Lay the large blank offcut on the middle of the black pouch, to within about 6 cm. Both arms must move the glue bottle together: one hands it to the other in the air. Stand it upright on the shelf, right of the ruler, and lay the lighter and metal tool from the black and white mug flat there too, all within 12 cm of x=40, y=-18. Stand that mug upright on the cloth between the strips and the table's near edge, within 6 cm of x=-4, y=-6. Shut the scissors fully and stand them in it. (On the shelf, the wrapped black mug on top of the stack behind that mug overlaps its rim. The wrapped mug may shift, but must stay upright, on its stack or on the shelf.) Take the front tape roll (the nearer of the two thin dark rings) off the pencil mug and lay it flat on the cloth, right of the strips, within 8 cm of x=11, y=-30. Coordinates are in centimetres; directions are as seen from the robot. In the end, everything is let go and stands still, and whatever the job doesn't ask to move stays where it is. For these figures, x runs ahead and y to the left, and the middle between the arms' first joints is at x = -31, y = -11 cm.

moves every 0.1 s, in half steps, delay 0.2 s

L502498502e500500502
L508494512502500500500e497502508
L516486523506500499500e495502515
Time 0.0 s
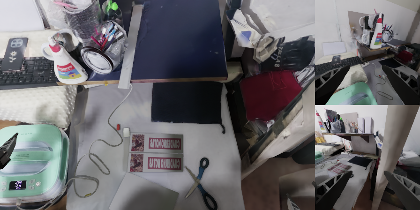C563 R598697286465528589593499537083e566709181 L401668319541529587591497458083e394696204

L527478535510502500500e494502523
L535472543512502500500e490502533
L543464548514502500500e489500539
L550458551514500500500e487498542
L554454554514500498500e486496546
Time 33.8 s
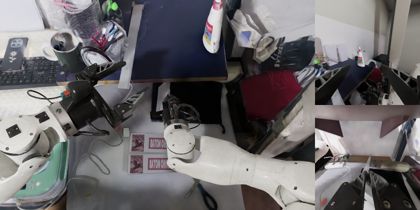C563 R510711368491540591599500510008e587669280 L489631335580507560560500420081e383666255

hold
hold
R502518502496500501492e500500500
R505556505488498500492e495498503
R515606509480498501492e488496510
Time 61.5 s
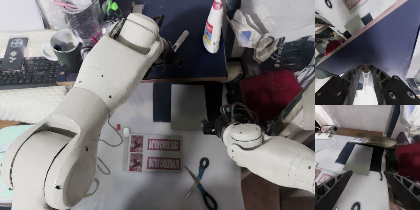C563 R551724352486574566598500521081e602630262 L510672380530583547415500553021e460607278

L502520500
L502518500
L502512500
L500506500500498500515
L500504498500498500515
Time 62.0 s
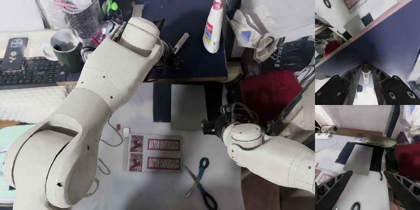C563 R551724352486574566598500521081e602630262 L510675381530583547416500554021e460607279

L500502498500500500513
hold
hold
hold
hold
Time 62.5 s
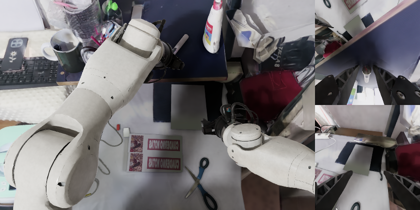C563 R551724352486574566598500521081e602630262 L510676381530583548415500553035e459607278

L495490493501496496500
L491480484501492492500
L479460468505484485500
L475448453508478477500
L469438444508476475500
L470440438506476475500
L468438438509474473500
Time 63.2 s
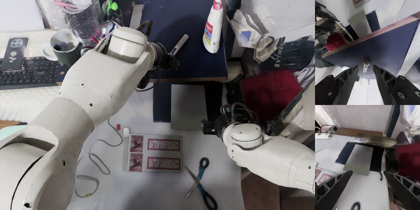C563 R551724352486574566598500521081e602630262 L506666374534576556410509542035e453597268

L470438438509474473500
L468440438508476475500
L470438440508476475500
L470438440509474473495
L470436440509474473495
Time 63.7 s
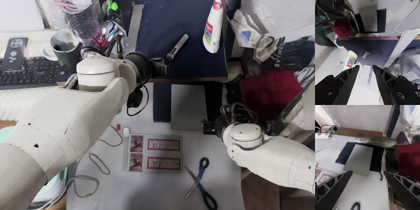C563 R551724352486574566598500521081e602630262 L498648360536561570407530522035e442586246

L469440442508476475500
L473442447508478477500
L480458460505484483500
L486472473504490489500
L492488486501494494500
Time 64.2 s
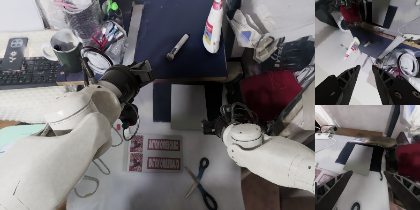C563 R551724352486574566598500521081e602630262 L491632346532548582413549505030e434584226

L499496496
hold
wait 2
L502500500500500498500e498500502
L504496501498500489500e493502503
L508490501496500477500e485504508
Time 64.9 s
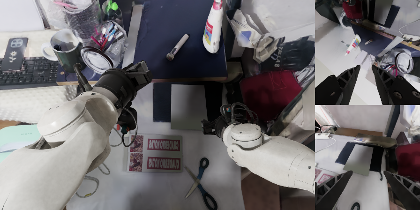C563 R551724352486574566598500521081e602630262 L490630344530545584415553502030e432585222

L509482506496498467500e476506512
L506474511495496459500e469508515
L504468515492496450500e462510518
L497460520492492442500e458514521
L483454526491488436500e452518522
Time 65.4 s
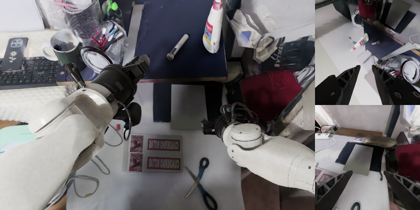C563 R551724352486574566598500521081e602630262 L492625345541539582433574499030e427586224

L473452530491486432500e449522524
L455452537490482427500e447524524
L436460544488478425500e445530525
L417468549486474425500e445534525
L400484550482472424500e445538523
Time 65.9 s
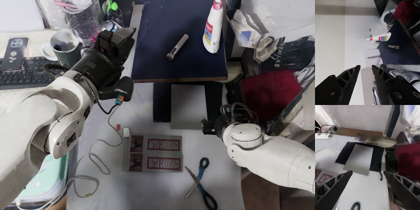C563 R551724352486574566598500521081e602630262 L486613352548517586490598486030e414591229

L388500552480468426500e446540521
L376522550478464429500e448544522
L373542545475464431500e450546520
L374562537473464434500e453548516
L377580530472464438500e457550515
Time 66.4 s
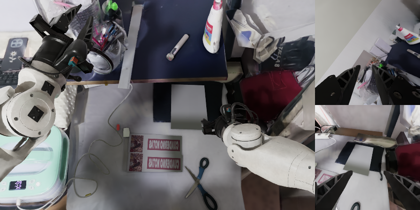C563 R551724352486574566598500521081e602630262 L458612364529506595559578477030e400601235

L387592519471464444500e460550511
L399602509468466450500e464548510
L415604500469470454500e468546507
L430600494471474458500e473542506
L443596490472478465500e477538504
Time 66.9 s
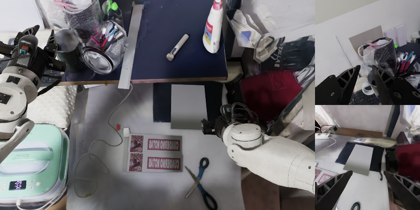C563 R551724352486574566598500521081e602630262 L430634370505523597594531488030e390614238

L456582486477482470500e481532503
L468568486482486477500e486526500
L478552488484490485500e489518502
L487532494489494492500e496512501
L492512499497496495500e498504502
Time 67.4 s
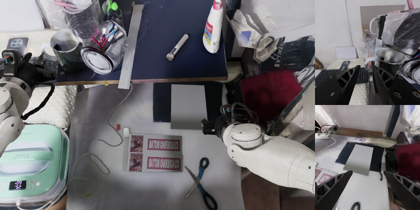C563 R551724352486574566598500521081e602630262 L418654367499543590600503500030e385622239

hold
hold
hold
hold
hold
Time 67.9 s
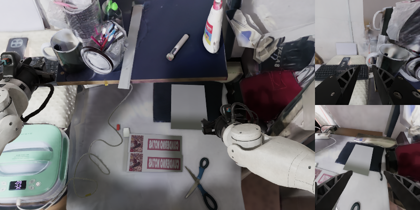C563 R551724352486574566598500521081e602630262 L417657366498545589600500502030e385623239

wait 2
L502502502
L501504506
L502508514
L505508521
L506512525
L504514525
L504514525
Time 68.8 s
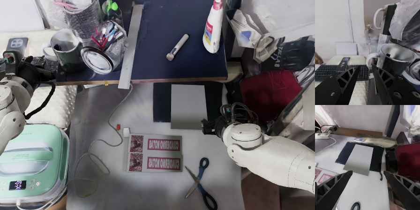C563 R551724352486574566598500521081e602630262 L417659369498545589600499503030e386621242

L504512527
L504512527
L502512527
L502512525
L500510524
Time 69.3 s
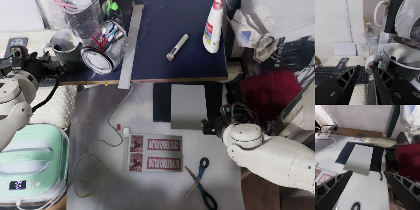C563 R551724352486574566598500521081e602630262 L418662376498545589600500503030e389619248

L501508518
L502504513
L505500507500502502469
L504500503500502502469
L504500501500500500482
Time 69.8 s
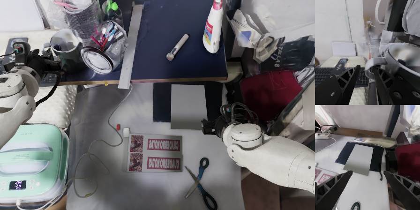C563 R551724352486574566598500521081e602630262 L417665380497545589600500503024e391619251

L502500500500500500490
L502500500500500500490
L504500501500500500490
L502500498
L499500496
L496500489
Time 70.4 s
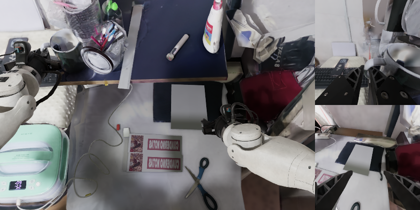C563 R551724352486574566598500521081e602630262 L417664380497545589600500503011e391618252

L492498485
L489498480
L489498480
L490494478502502500490
L490488476
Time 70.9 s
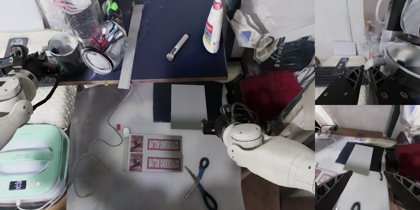C563 R551724352486574566598500521081e602630262 L416665377498546589600500503011e389620249

L494490485
L500470474500504500490
L501452456500508500490
L504426442504512501490
L507420434504514501490
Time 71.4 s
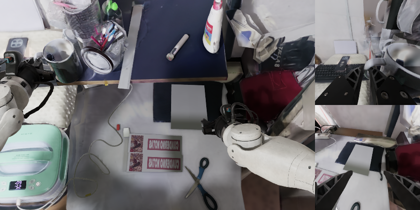C563 R551724352486574566598500521081e602630262 L415662370500547588600500500010e385624242

L509414433504514499490
L509414433504514499490
L507418434504514499490
L507422436504512499490
L506440454504508499490e498506473
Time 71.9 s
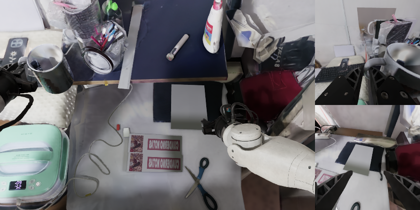C563 R551724352486574566598500521081e602630262 L416644353510547588599501488010e379634229

L505456470502506498490e505480470
L498478486
L497488495
L498496500
L500494500
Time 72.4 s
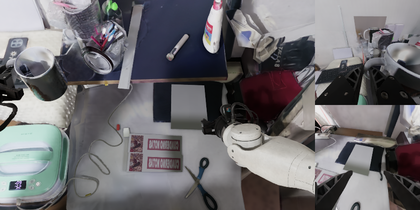C563 R551724352486574566598500521081e602630262 L417634344516546587598500482010e378637224

L500496500
L498496500
L498496500
hold
hold
hold
